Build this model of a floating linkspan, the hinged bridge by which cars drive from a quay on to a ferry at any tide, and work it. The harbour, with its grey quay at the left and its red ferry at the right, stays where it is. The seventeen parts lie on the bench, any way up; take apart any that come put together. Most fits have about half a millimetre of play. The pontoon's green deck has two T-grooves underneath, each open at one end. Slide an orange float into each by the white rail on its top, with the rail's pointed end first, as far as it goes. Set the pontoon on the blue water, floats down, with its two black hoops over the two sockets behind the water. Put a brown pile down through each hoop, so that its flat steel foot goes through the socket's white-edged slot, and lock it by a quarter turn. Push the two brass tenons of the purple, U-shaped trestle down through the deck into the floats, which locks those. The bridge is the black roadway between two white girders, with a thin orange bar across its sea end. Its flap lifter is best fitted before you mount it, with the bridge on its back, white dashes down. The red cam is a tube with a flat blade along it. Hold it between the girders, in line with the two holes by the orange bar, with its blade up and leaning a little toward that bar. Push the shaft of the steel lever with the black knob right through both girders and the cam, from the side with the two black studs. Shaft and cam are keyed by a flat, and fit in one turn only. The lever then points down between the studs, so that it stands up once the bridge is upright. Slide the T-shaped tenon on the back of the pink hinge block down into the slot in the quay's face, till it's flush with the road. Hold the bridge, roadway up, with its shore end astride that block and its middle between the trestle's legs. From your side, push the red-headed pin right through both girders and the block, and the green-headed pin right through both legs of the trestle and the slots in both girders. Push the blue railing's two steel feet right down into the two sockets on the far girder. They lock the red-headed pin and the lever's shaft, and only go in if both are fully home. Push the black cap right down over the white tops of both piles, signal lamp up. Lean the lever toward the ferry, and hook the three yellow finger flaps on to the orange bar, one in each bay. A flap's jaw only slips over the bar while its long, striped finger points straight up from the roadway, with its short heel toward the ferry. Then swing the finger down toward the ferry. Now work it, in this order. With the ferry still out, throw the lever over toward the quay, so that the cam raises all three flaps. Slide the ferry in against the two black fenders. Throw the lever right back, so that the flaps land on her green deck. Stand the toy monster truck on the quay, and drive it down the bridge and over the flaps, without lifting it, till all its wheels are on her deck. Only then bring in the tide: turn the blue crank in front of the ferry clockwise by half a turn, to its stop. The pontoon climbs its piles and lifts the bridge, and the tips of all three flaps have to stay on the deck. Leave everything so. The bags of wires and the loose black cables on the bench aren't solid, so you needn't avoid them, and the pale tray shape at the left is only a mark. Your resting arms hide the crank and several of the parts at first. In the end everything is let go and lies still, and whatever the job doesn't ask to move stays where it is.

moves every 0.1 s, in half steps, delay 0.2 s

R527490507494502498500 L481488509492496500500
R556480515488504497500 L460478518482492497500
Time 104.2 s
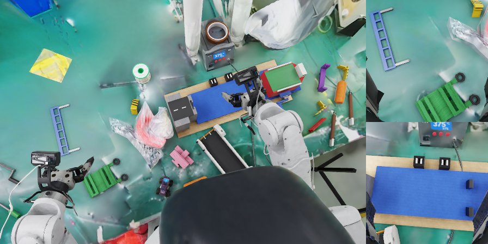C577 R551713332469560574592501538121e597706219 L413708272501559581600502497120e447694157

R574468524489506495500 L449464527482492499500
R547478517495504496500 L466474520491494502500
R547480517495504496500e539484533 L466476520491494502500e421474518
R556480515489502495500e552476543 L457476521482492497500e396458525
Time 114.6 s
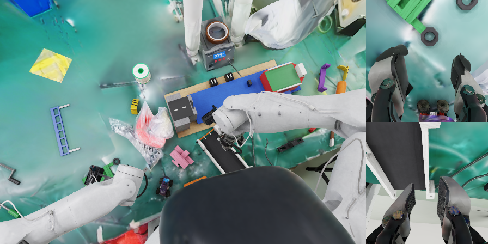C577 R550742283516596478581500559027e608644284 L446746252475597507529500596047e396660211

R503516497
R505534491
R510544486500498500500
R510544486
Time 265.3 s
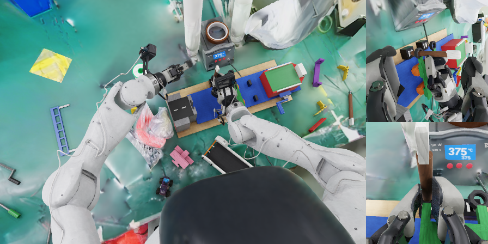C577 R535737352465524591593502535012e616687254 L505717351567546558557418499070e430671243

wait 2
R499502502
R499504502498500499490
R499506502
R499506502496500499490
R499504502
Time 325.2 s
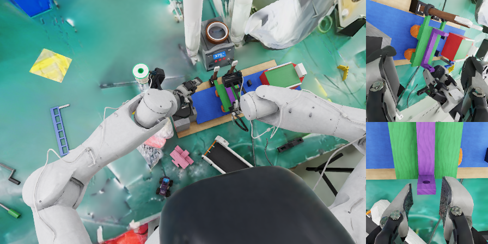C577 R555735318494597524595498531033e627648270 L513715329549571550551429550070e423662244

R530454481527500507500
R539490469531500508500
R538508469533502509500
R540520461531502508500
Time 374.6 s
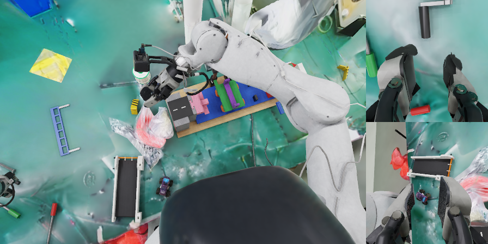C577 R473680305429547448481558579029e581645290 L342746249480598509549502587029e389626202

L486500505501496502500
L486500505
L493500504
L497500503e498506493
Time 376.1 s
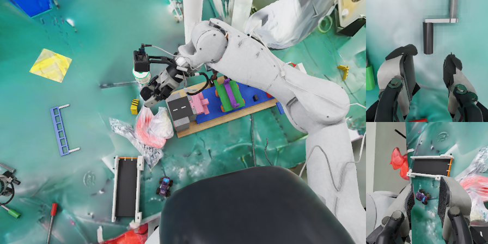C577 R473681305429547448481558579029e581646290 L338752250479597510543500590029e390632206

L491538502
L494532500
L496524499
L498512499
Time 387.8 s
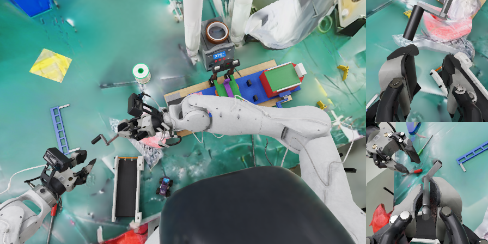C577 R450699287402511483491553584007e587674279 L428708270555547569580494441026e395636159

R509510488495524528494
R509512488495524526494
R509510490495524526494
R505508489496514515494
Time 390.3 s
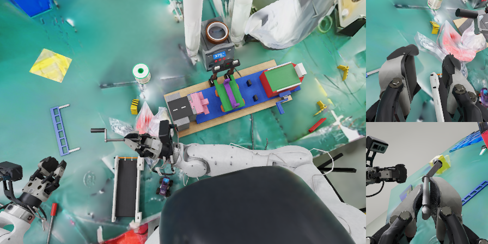C577 R454701284410465525502555584007e586697258 L407697266533538586589457484026e404635145

L493510494501480467505
L502512499501482465505
L510514501504486464500
L519512507506490462500e478496527
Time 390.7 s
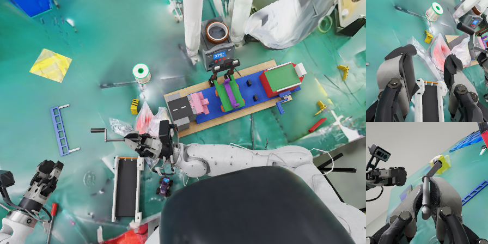C577 R454701284410465525502555584007e586697258 L405698265529530591577436497031e404635145

L522516510506490462500e473498536
L530518512506494462500
L534518513508494463500
L536518520510496463500
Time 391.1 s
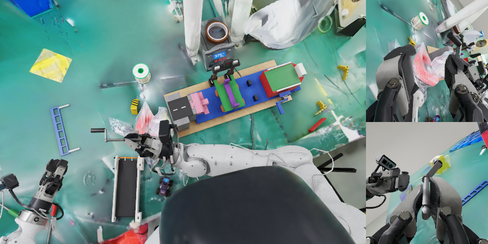C577 R454701284410465525502555584007e586697258 L410700267529517594557418497032e399635152

L540520521512498464500
L541518524514502464500
L547514525510500470500
L530512519506502485500e485516579
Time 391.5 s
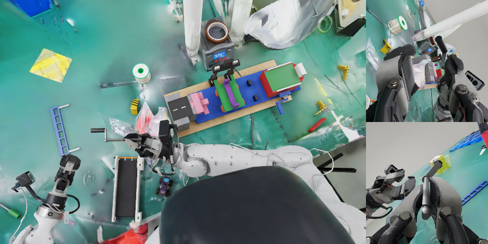C577 R454701284410465525502555584007e586697258 L416702271528501596536407491032e393636166

L523518508507504483500e499538518
L530514512507498481500e502550499
L524510511507496481500e507554483
L517508507506498485500e511554466
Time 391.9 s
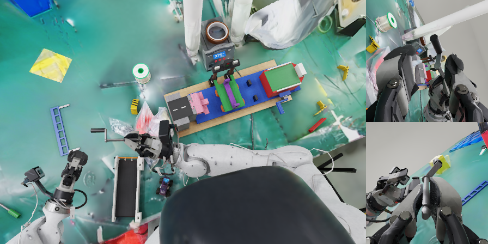C577 R454701284410465525502555584007e586697258 L420703274529496596528405488032e389635181

L504508499506502485500e514554448
L507506504510502480500e539596405
L510504509513502475500e552618394
L497502503512498478500e551606398
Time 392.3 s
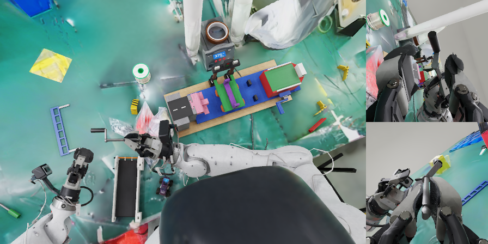C577 R454701284410465525502555584007e586697258 L425704276531491595521404484032e390643179

L478502498512492478500e558604396
L462504494512488480500e560594400
L458506493509488484500e558580418
L466506495507490489500e546558444
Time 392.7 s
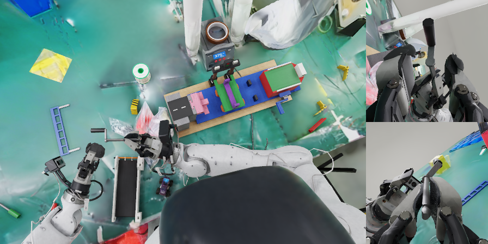C577 R454701284410465525502555584007e586697258 L432704279535483592510403478032e394653174

L487504503506494493500
L504500509504498493500
L506500508505500491500
L507500506504500493500e528534487
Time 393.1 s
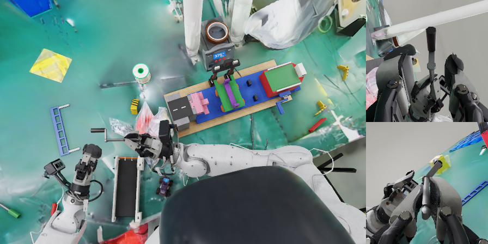C577 R454701284410465525502555584007e586697258 L429705279529476593503403474032e402666164

L498498506
L493498502
L496500501
hold
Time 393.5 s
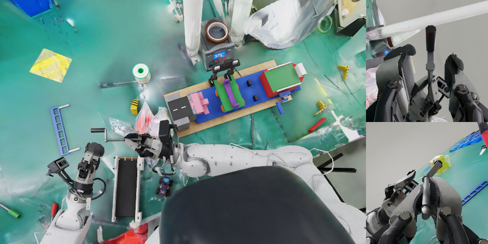C577 R454701284410465525502555584007e586697258 L430705279528473592499404472032e405670163

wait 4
L502494517502498499500
L503490534507496498500
L505490526507496498500e532540496
L506494522e533536492
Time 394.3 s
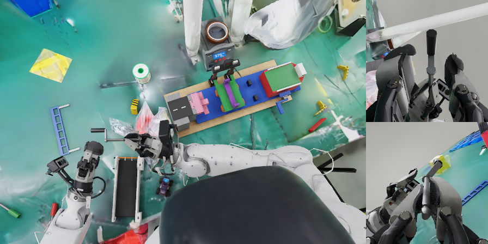C577 R454701284410465525502555584007e586697258 L430704283526471592499405470032e407672163

L502492521
L502490517
L504490516
L506492516e528524495
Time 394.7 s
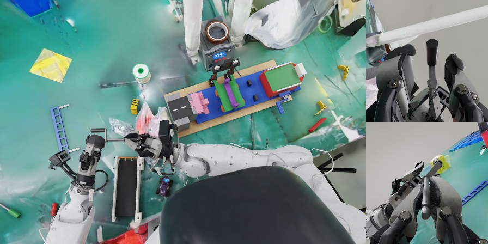C577 R454701284410465525502555584007e586697258 L431703287525470592499405470032e412678163

L506492514e533528492
L499492512
L500494508
L502494507
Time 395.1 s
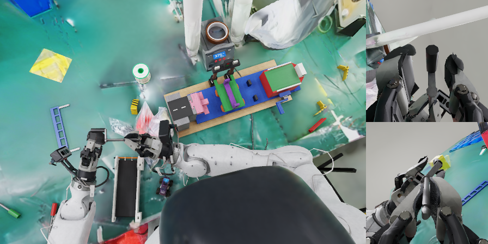C577 R454701284410465525502555584007e586697258 L431702289525470592499405470032e415681163

L504494509e523518498
L505494512e528522497
L500494506
hold
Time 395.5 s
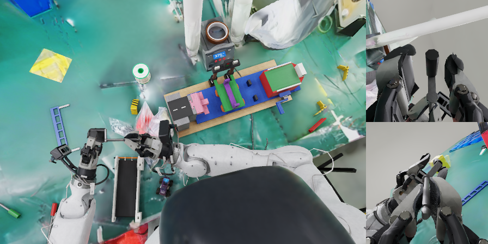C577 R454701284410465525502555584007e586697258 L432701291525470592499405470032e417683163

L500498500500500500468
L502498501500500500468
L502498501500500500480
L502500501500500500487
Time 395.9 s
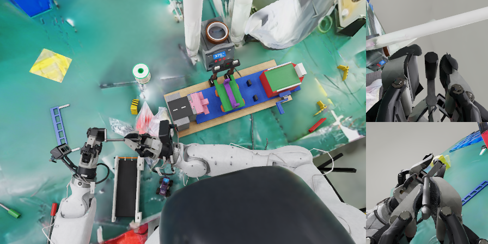C577 R454701284410465525502555584007e586697258 L432701291525470592499405469014e418684163

L500500500500500500487
L500500500500500500487
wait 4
R500500500500500500514
R500500500500500500514
R500500500500500500511
hold
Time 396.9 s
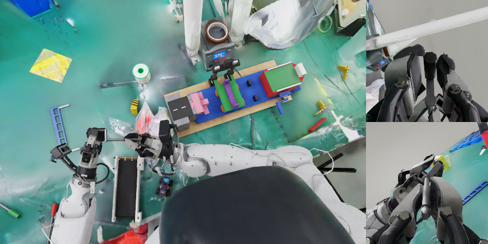C577 R454701284410465525502555584018e586697258 L432701291525470592499405469014e418684163

hold
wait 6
R521508493 L483524493485500500490
R541516488 L466548487471502500490
R534518491 L473536486479502502490
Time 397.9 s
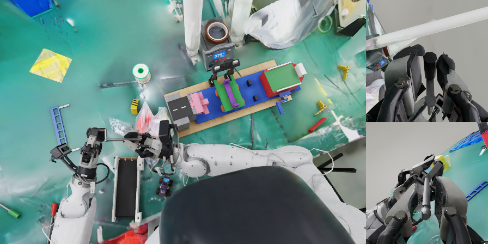C577 R454701284410465525502555584020e586697258 L432702291525472593499404471014e418683163

R541520488499500498500 L477530487481502503490
R556520484496502499500 L472540488475502501490e487478486
R558524487 L470538488477500502490e489480489
R560520494491502495500 L470534488479500501490
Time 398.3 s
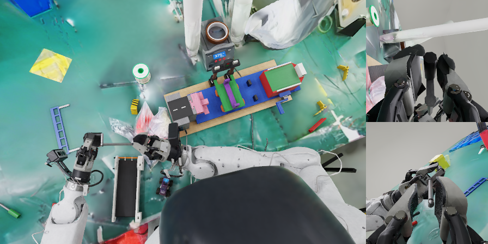C577 R463704282410465526503555583020e593696256 L426710289527489596499401489014e413678160

R567516504486504492500 L470536488477502502490
R575518508482506489500e574484473 L468538487474502503490
R572516509478510488500e574480466 L464544486472500503490
R575516512473512486500 L463550484470500502490
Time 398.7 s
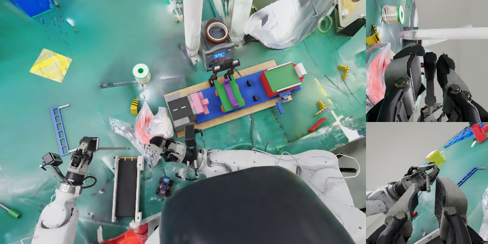C577 R477709282409472531508562578020e606693253 L420719286527508596500400508014e409672159

R554510507480508490500 L470538488477500502490
R554510508480508490500 L470536488477502502490
R564512509474508489500 L464544486472502503490
R556510509480508488500 L468536489479500502490e492492506
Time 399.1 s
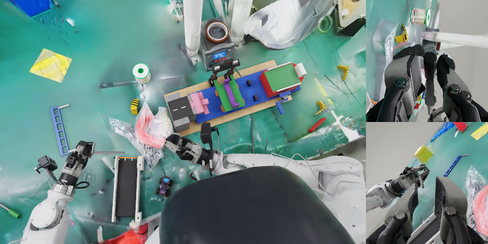C577 R489711284410485541518573566020e619688249 L414728283528526592500404527014e405668160

R554510508484506489500 L472532490481502501490e494496507
R562512509480508490500 L468538487475502501490
R567514512480508490500e548458478 L465536490476500504490
R566512508482506491500 L472534490479500502490
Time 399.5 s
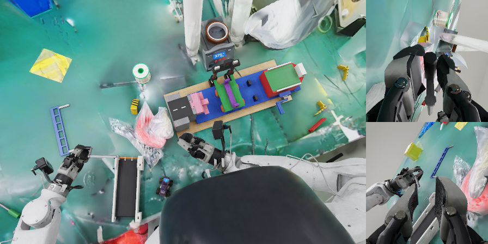C577 R500714286411497546526580555020e627681246 L409736281529540587502409542014e403666162

R570512509482508491500 L472538488477500500490
R574514510482508489500 L468540489475502501490
R544508506489504493500 L479522494485500502490
R546508506488504492500 L477524494485500502490
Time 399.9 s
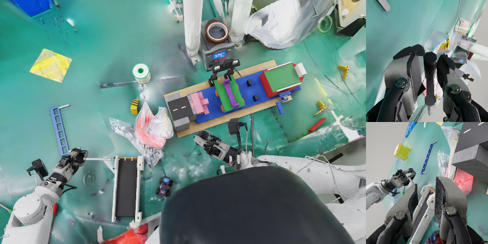C577 R515717288415511551535585540020e636671243 L402745278529557577503419559014e401664165

R560512508480506490500 L472538488477502500490
R563512511480508488500 L468538489477502502490
R562510509478508488500 L480516499489500503490
R568512508475508487500 L493502502
